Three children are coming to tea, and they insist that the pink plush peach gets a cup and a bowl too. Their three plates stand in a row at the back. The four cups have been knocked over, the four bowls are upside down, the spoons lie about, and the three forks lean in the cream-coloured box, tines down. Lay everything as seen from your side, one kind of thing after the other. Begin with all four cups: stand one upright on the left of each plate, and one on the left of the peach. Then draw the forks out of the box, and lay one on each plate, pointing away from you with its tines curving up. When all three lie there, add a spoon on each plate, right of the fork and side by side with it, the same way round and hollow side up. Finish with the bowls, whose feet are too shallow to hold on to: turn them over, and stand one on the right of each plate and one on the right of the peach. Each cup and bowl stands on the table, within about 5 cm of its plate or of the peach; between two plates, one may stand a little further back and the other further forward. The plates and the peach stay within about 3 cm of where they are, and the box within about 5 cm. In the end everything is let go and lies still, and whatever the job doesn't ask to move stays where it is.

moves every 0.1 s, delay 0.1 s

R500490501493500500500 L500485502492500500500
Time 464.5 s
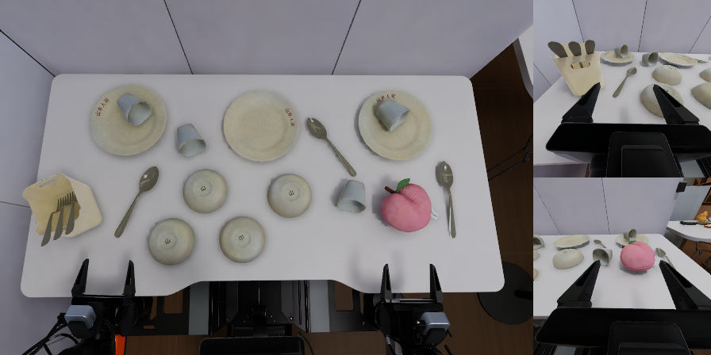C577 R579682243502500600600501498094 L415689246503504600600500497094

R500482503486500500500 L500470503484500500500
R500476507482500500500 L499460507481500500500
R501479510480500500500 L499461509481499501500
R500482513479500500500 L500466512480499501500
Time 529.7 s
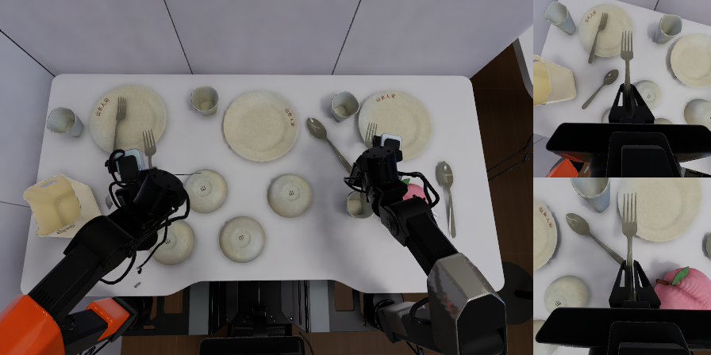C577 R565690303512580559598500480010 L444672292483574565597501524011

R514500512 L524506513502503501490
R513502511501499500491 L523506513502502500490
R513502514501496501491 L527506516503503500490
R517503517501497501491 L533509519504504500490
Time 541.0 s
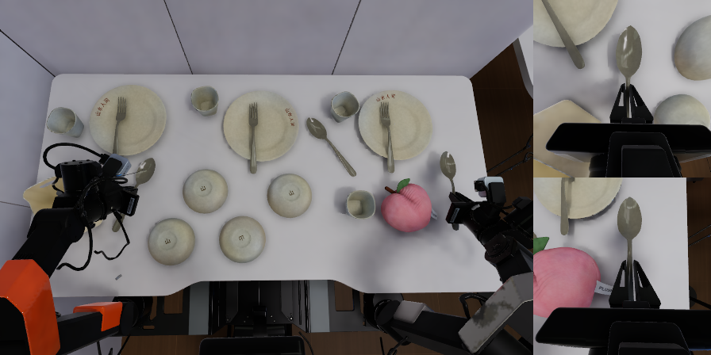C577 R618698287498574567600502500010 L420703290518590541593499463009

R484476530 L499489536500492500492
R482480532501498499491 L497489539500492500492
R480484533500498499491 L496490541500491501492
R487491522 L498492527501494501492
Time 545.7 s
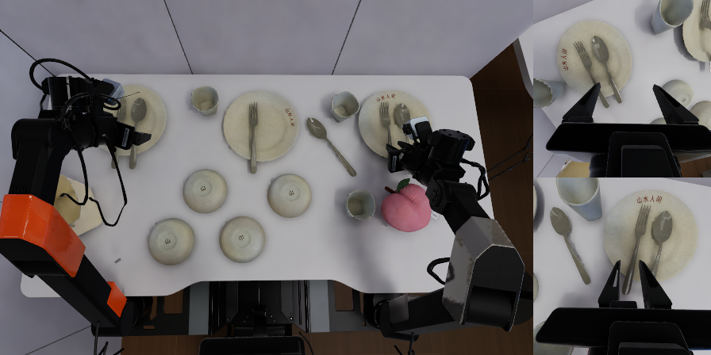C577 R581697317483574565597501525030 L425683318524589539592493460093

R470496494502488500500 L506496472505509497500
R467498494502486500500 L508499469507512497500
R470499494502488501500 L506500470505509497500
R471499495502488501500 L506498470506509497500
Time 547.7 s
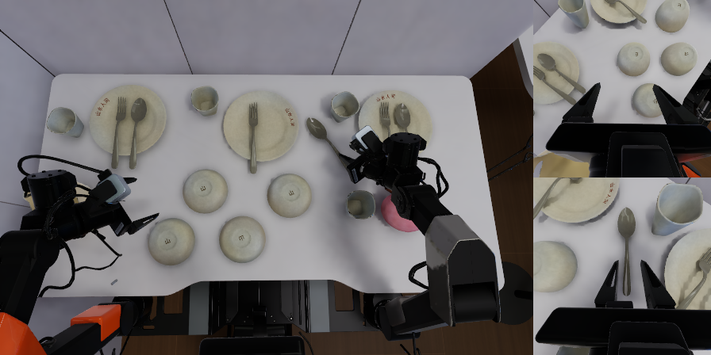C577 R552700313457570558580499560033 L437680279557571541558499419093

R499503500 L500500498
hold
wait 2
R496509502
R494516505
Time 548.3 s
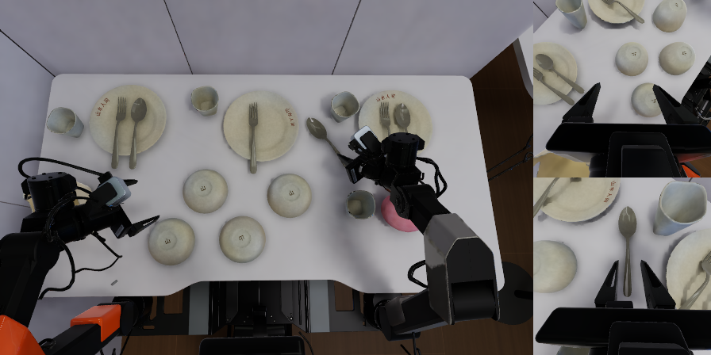C577 R552700314457570558580499560033 L437680278558571541558499419093

R494519504
R496518504
R498511502
R499509502
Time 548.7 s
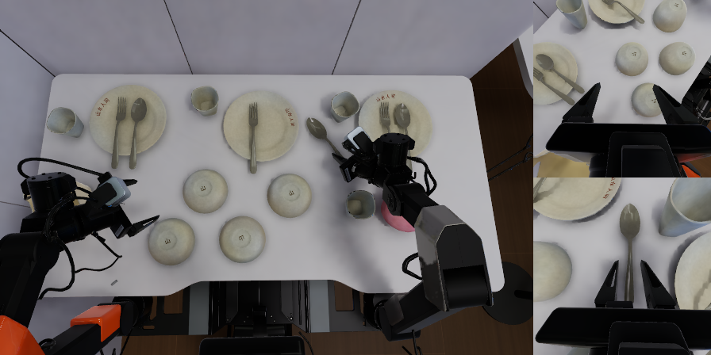C577 R549705315456569557579500561033 L437680278558571541558499419093

R499508503
R498509503
R498509502
R498509502
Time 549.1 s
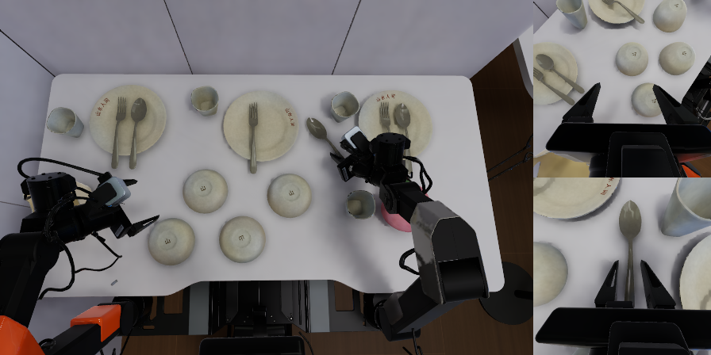C577 R549708317456569557579500561033 L437680278558571541558499419093

R498509502
R499506502499500499467
R500503501499500499467
R501501500499500500481
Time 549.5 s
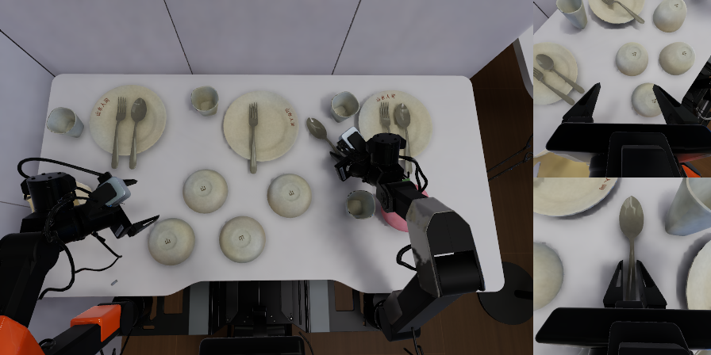C577 R548711317457570557579500561015 L437680278558571541558499419093

R501501499499500500490
R501502500499501500490
R501501499499501500490
R501501499
hold
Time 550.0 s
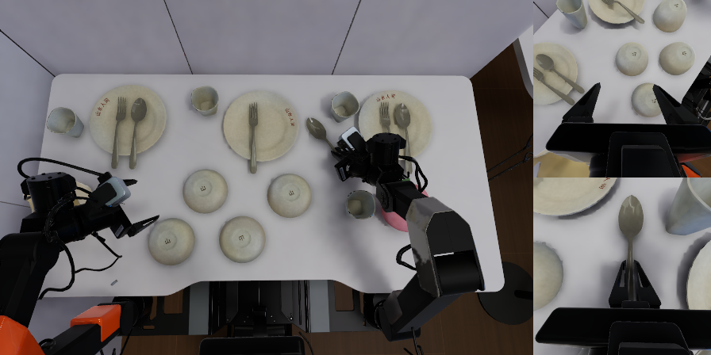C577 R548711317457570557579500561010 L437680278558571541558499419093

hold
hold
R499490501
R497479501500502500490
R492477501501504500490
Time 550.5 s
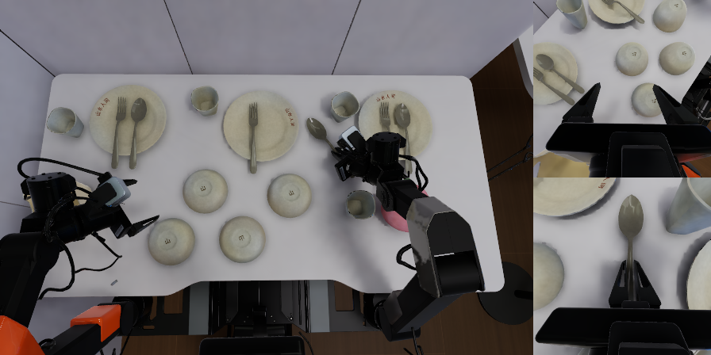C577 R548710317458572555580501560010 L437680278558571541558499419093

R485475504503504500490
R473477505502507500490
R464480506502511500490
R465483504502508500490
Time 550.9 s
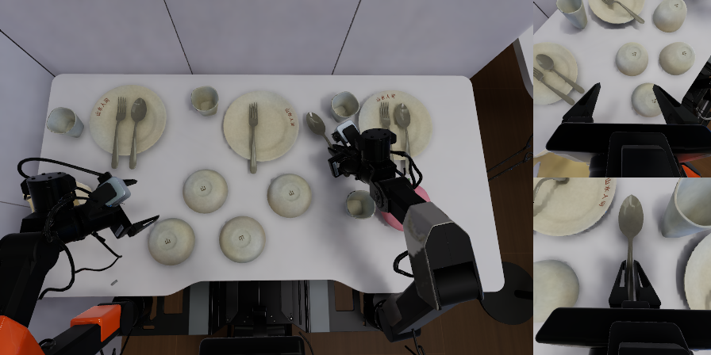C577 R543705318466574559588501548010 L437680278558571541558499419093

R464486504501507500490
R463487506501511500490
R460490505501509500490
R457493504500509500490
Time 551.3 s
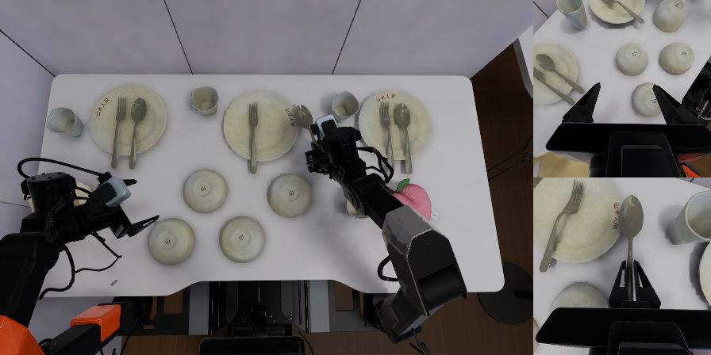C577 R529700319478574564595501531010 L437680278558571541558499419093

R458495506499511500490
R460497506499509500490
R461500505499509500490
R464502505499510499490
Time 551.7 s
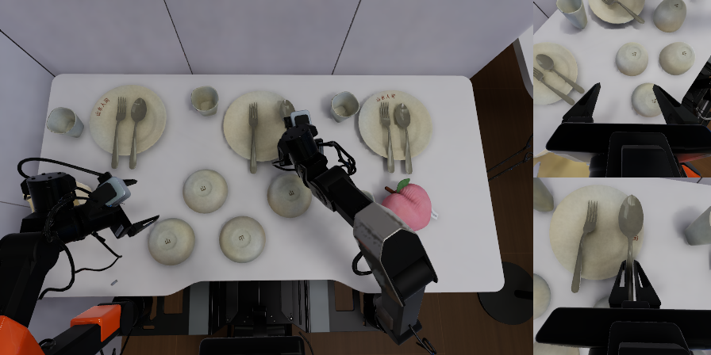C577 R518698321489575565599501516010 L437680278558571541558499419093

R468503504499508499490
R476509504500505500490
R482513503500504500490
R489510502
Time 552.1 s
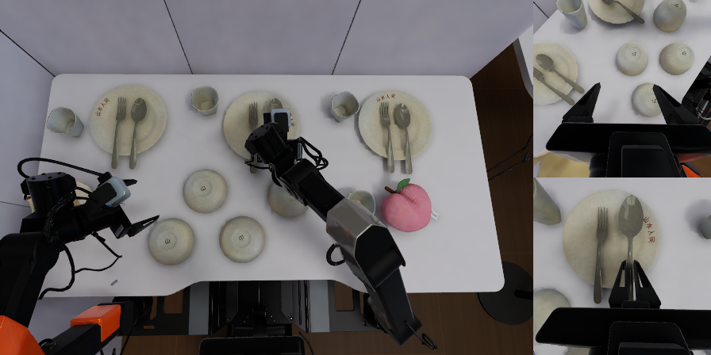C577 R509700322497576565600500503010 L437680278558571541558499419093

R492509501
R496508502
R497506501
R497505501501501501490
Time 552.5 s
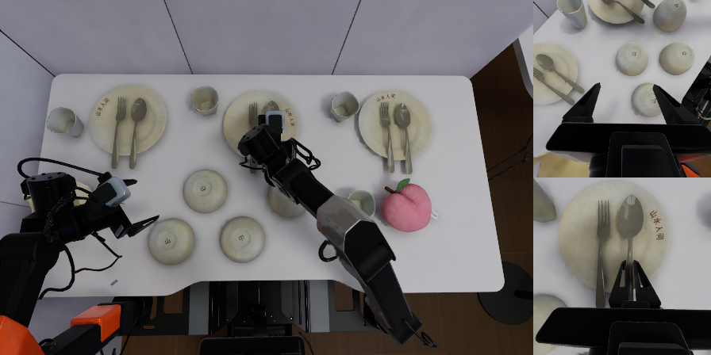C577 R506704322499577564600500502010 L437680278558571541558499419093

R496506501
R496506501
R496506500
R497502501
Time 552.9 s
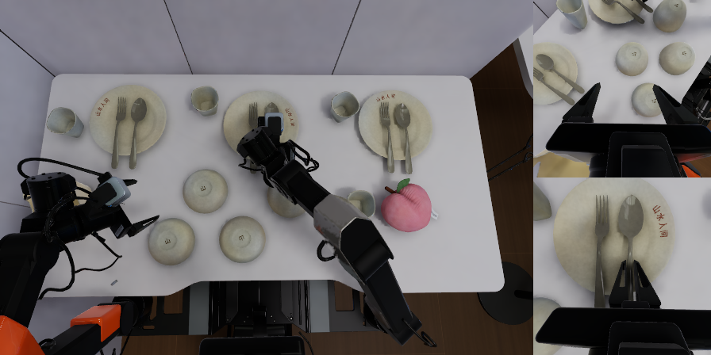C577 R506707322499576564600500501010 L437680278558571541558499419093

R497500500
R498499500
R497499500
R498499500
R498499500
R498499500
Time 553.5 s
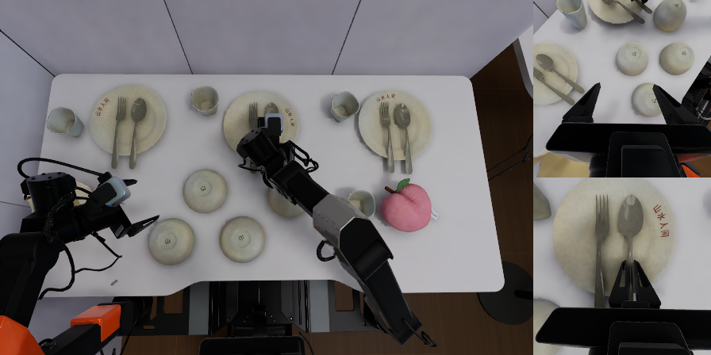C577 R506707322499576565600500501010 L437680278558571541558499419093

hold
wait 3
R499499500500500500514 L505502497500503500500
R499499500500500500514 L510504494500505500500
R500500500500500500511 L515506492500506500500
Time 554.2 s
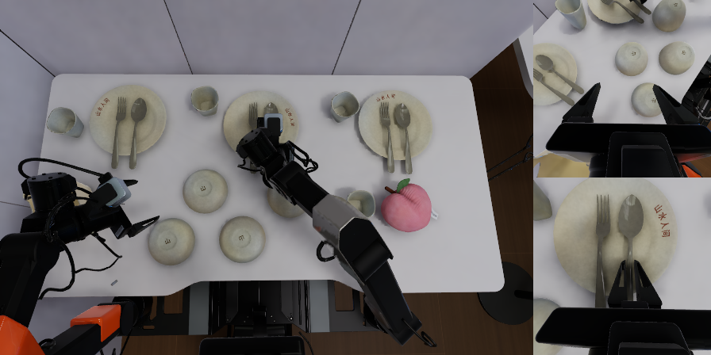C577 R506707322499576565600500501017 L438680278558571540557499418093

L517507491500507500500
R500493497 L518507490500508500500
R500485494500499499500 L519508490500508500500
R496475488497493499500 L519507490500508500500
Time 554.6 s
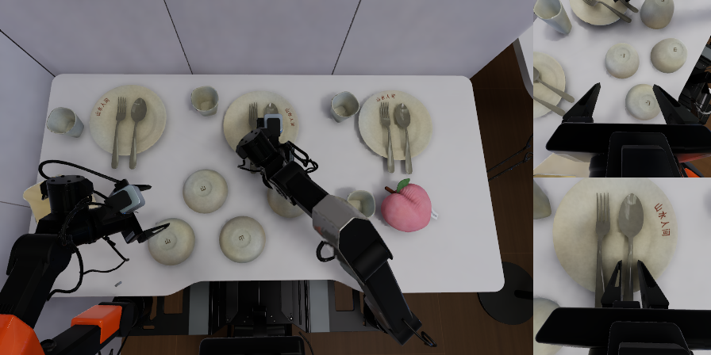C577 R506706321500577564600499501023 L445683274562571533547500412093

R491466485496488499500 L519507489500508500500
R489466485496485499500 L519508490500507500500
R488473485495483498500 L519508490500507500500
R488480484494482497500 L518508490500508500500
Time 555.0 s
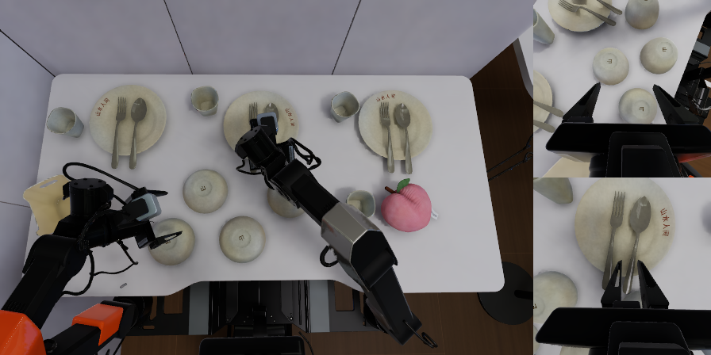C577 R502696315490582557597496522023 L452686270566570527538500407093

R489482484494482497500 L518507490500508500500
R490485481494481498500 L518508490500508500500
R491488480494481498500 L519508490499508500500
R495491476496481498500 L519509490499507501500
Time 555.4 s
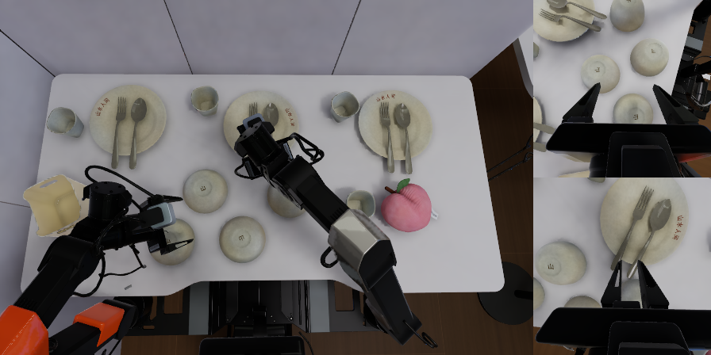C577 R499691309481586547589495545023 L458688267568570521529501404093

R497493474497481500500 L519509490499507501500
R501495469498481501500 L518509490500508500500
R504496467500481502500 L518510490500508500500
R506498464501481503500 L518510490499508501500
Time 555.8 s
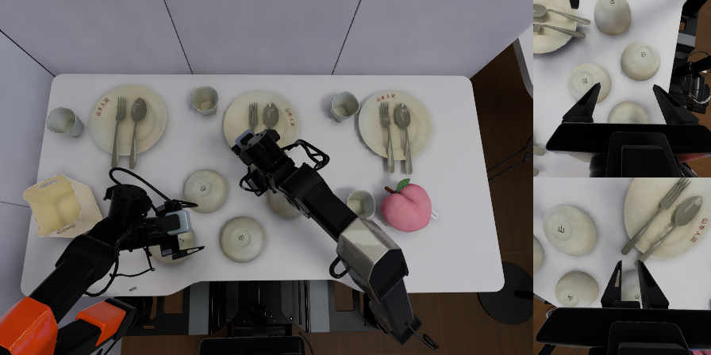C577 R497691298471589535573497568023 L465691264570570514519501402093

R507498463501481503500 L518510490499508501500
R508499462501480503500 L517509491499507500500
R508500462501480503500 L516509491500507500500
R509502462501481503500 L514509492500506500500
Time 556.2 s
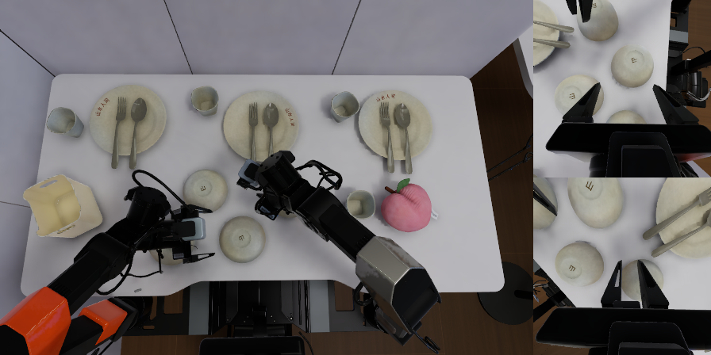C577 R500693282458588524548499588023 L473694260571570506508501400093

R508502463501481503500 L512509493499505501500
R508502464500480503500 L508508495499504501500
R507502467500482502500 L505507497
R505501479500489502500 L503505498
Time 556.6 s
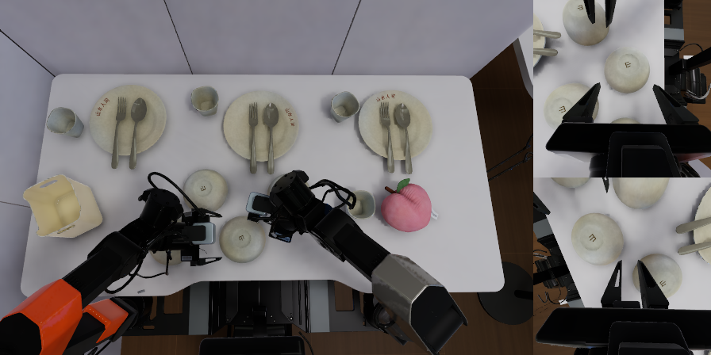C577 R503696269451587511522500598023 L476697258571570502503500400093

R503502483501491502500 L502504498
R503503485501490502500 L502504499500501500500
R504504483500490501500 L502504499
R503503487500492501500 L501504499
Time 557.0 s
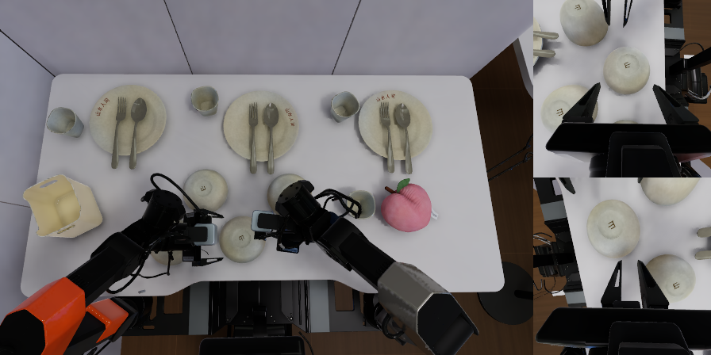C577 R504697263449586505510500599023 L477698258571570502502500400093

R502501491500495501500 L501503499
R501502494500497501500 L501503499
R500504495501497501500 L501504499
R500505495501496501500 L501504499500501500500
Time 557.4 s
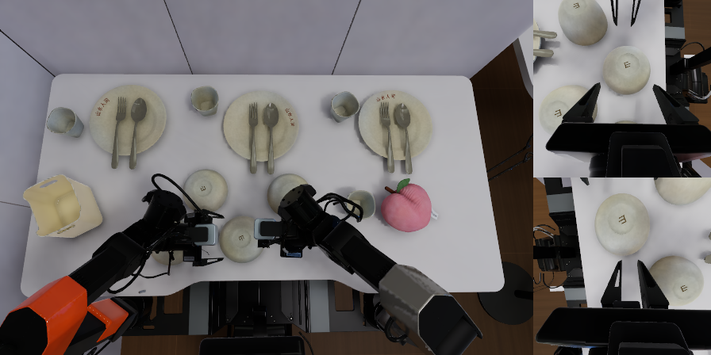C577 R504699260448585502504500600023 L477699258571570502502500400093

R501505494500497501500 L501504499
R501505495500497501500 L501504499
R501503496 L501503499
L501502499
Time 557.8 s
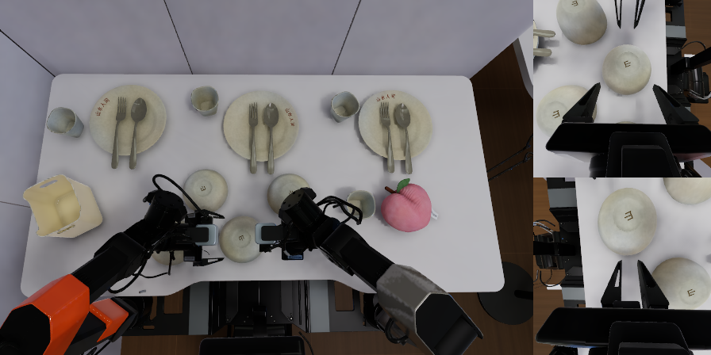C577 R505701259447585500500500600023 L477700258571570501501501400093

hold
hold
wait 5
R499514500 L500515499
R498528499 L500530499
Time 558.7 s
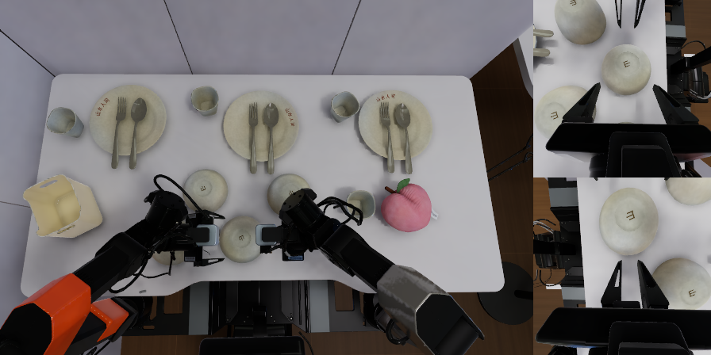C577 R505701258446584501499499600023 L477701258572570502501501400093

R500525498 L498526497
R502521498498501498500 L498521497
R501519500 L500519500
R497514500 L502515498
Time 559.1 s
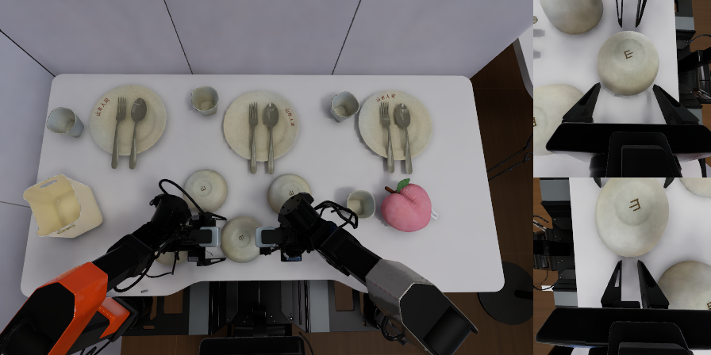C577 R504709258445584501499498600023 L477711258572570502501502400093

R496510499 L504506497498501501500
R492504500 L505502498
R491502500 L506502497499501501500
R488501498 L507503496499502500500
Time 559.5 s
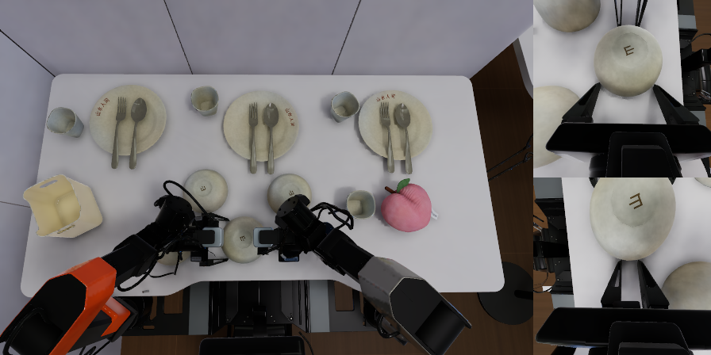C577 R504712258448585501500499600023 L479712257572570501500501400094

R485499498 L508503495499503500500
R485499498 L511494497500504498500
R485499498499497503500 L514486499501504497500
R484499497500497504500 L519476500502505494500
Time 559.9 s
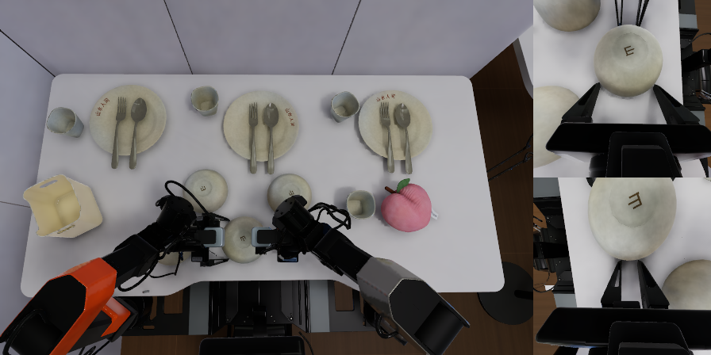C577 R504712258450587501502500600023 L479712257570571501501500400094

R483499497500497504500 L522469500503505491500
R483499497500497504500 L524467501504505489500
R484499497500497506500 L525466500504506487500
R485499498500497507500 L526466499504506487500
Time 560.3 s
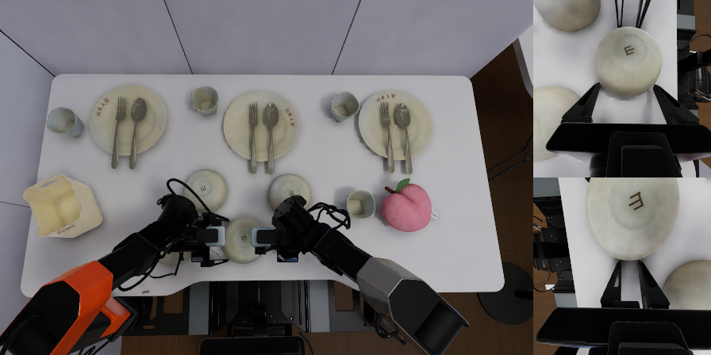C577 R504712257450587501502500600023 L479709257569573500502498400094

R487499498500497508500 L527466498504506486500
R488499498500497509500 L527467498504507486500
R490499498500497510500 L527469498503507485500
R491499498500497510500 L526471496502506486500
